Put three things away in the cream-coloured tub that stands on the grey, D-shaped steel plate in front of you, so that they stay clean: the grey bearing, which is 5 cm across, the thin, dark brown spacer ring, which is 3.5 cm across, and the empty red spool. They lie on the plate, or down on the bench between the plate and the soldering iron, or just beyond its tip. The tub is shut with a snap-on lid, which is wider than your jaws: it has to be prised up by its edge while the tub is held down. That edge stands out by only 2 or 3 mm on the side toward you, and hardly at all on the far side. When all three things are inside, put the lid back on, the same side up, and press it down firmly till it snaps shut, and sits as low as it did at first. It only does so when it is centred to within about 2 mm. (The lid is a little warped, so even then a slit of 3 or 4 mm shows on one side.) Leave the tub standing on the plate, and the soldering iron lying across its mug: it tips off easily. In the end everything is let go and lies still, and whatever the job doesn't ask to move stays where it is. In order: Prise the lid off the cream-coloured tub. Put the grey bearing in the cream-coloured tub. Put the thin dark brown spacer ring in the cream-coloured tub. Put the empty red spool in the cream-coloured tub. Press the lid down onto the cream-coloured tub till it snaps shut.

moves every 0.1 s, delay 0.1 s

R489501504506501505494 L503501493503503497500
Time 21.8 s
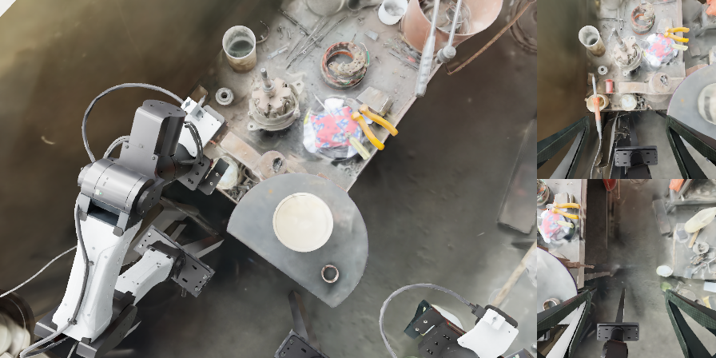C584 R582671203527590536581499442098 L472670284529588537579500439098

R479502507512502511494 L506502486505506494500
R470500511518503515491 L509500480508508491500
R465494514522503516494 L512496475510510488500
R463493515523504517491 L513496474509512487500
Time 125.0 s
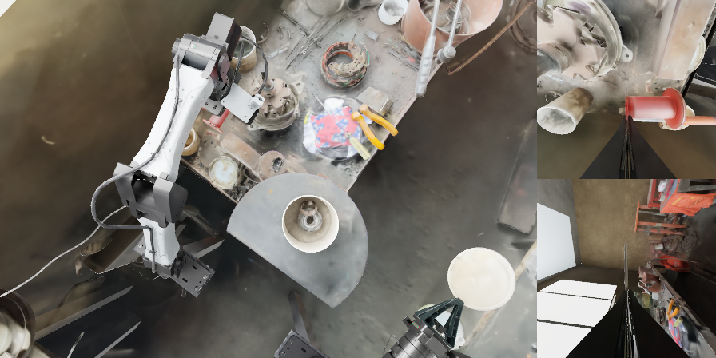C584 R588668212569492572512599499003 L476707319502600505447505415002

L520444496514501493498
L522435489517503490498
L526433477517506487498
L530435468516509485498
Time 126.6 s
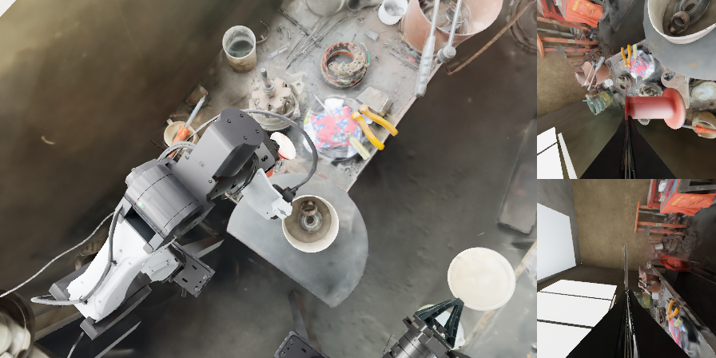C584 R588668212569492572512599499003 L506650278553576538436565459002

L527491474499507499498
L529497472498507501498
L528500475497506501498
L528501475498506501498
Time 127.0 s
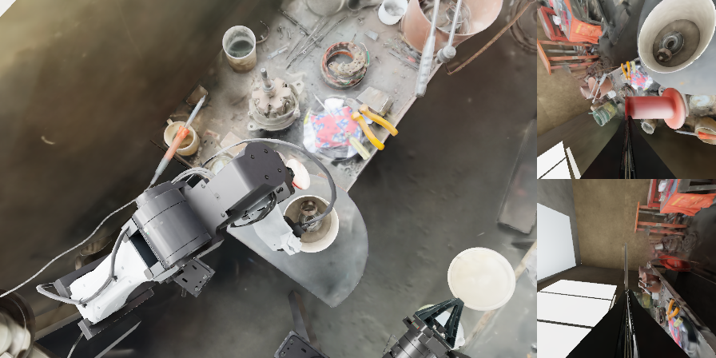C584 R588668212569492572512599499003 L512648267556577530431564467002

L528502474498506500498
L527503473498506500498
L520502484498503500498
L519502488498502501498
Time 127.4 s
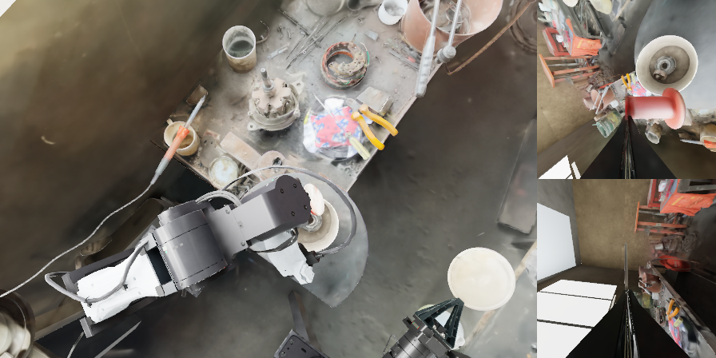C584 R588668212569492572512599499003 L519648257558578524427563473002

L518502489498502501498
L519502487498503500498
L518502488
L516501490499501500498
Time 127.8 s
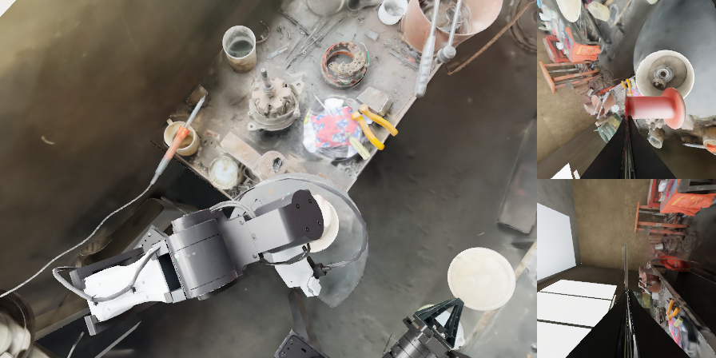C584 R588668212569492572512599499003 L521648253558579521425562476002

L515501492499501500498
L515502493
L514502493498501500498
L514502493
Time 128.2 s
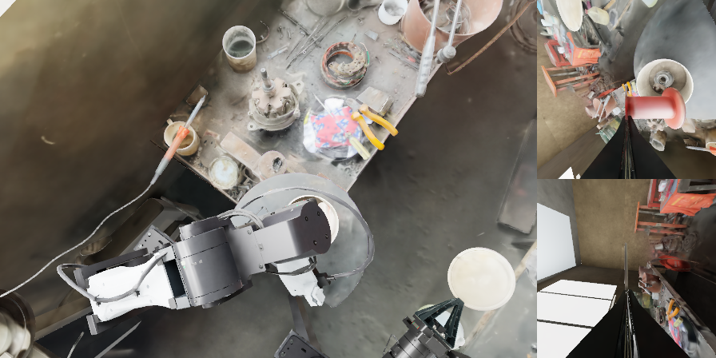C584 R588668212569492572512599499003 L523648250558579519424562478002

L513501494
L512501495
L511501498
L510501499
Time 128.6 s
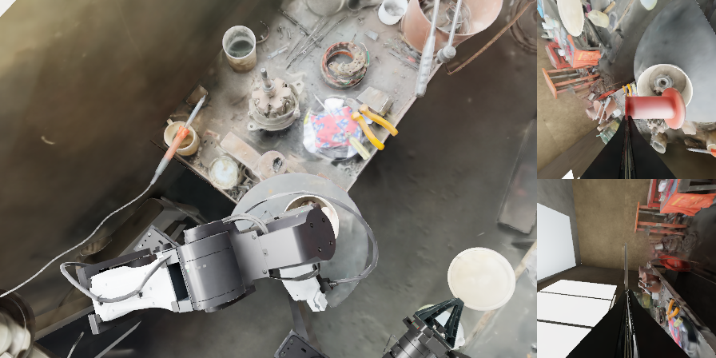C584 R588668212569492572512599499003 L524648248559579518424561479002

L510502499
L510502499
L509502500
L506500500
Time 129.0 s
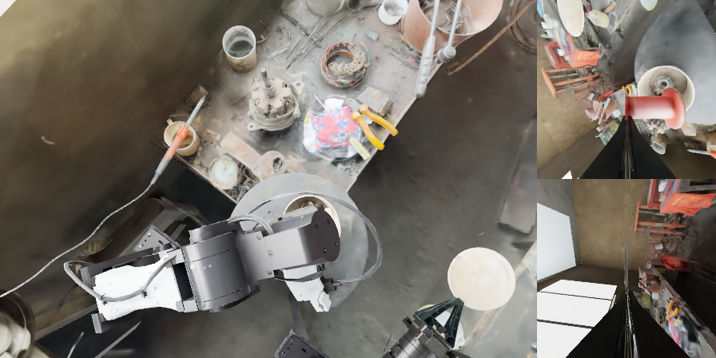C584 R588668212569492572512599499003 L526649248558579518424561478002

L503499500
hold
hold
hold
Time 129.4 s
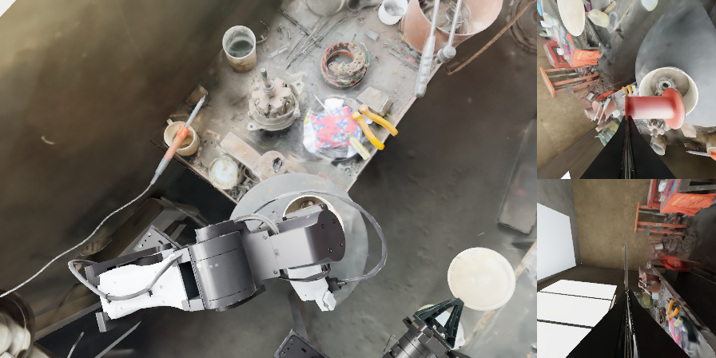C584 R588668212569492572512599499003 L527649248558579518424561477002

L499508502499501504498
L497518503498501508498
L498528504497501512498
L499535504496501514498
L500542504495501516498
L501545504495501517498
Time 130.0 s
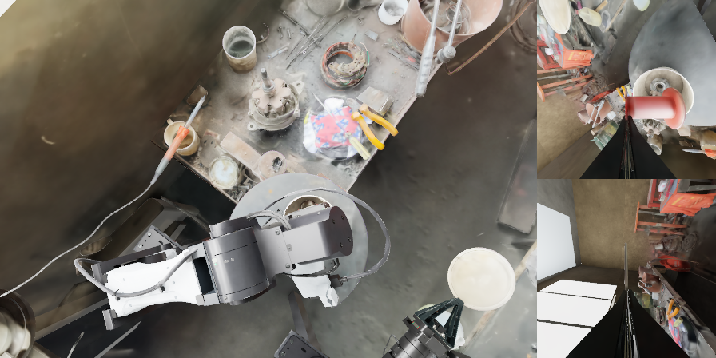C584 R588668212569492572512599499003 L527655248551584516419553476002

L499534503496501513498
L499531503497501512498
L497529503497501511498
L497529503497501511498
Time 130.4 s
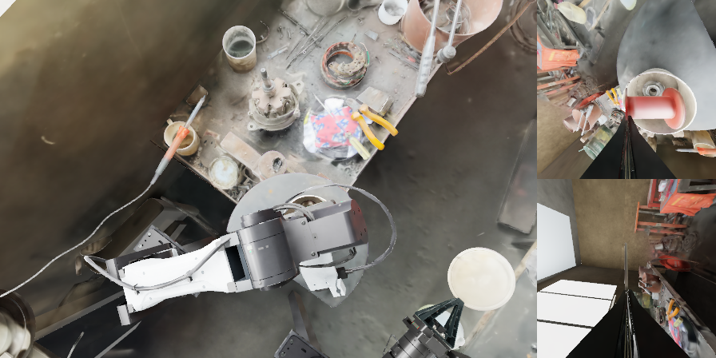C584 R588668212569492572512599499003 L528664249541590513414543474002

L498528503497501511498
L498525503497501510498
L498523503497501509498
L497521502497501508498
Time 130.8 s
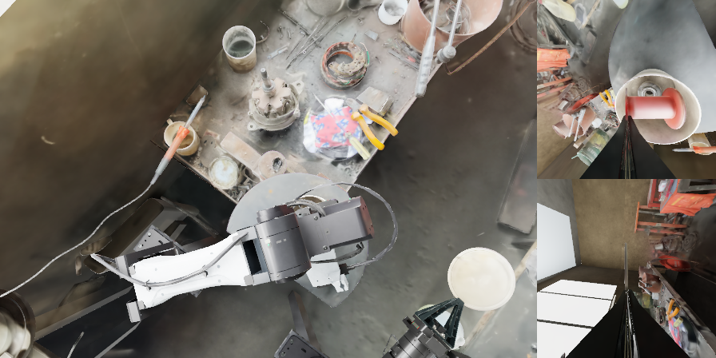C584 R588668212569492572512599499003 L528669249535593512411537473002

L497519502497501507498
L497519502497501507498
L497519502497501507498
L497519502497501507498
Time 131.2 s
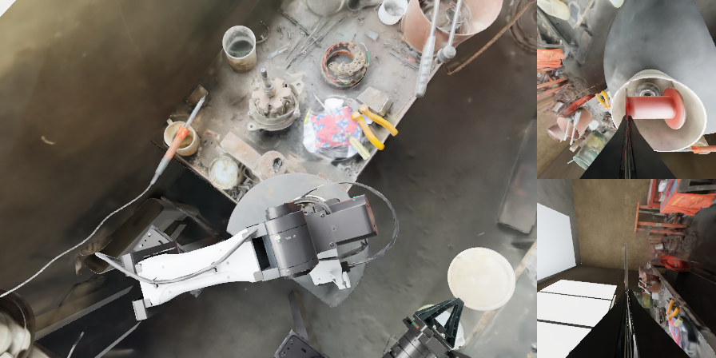C584 R588668212569492572512599499003 L529672249532594511410533473002

L497516502498501506498
L496513502498501505498
L496511502498501505498
L496511502498501505498
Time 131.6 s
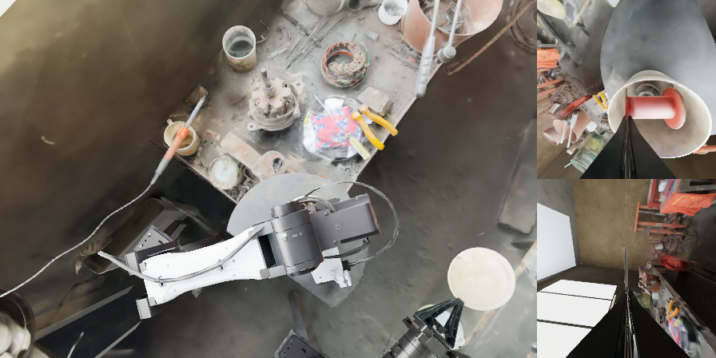C584 R588668212569492572512599499003 L529674249530595510409531473002

L496511502498501504498
L496509502498501504498
L496507501498501503498
L498504499
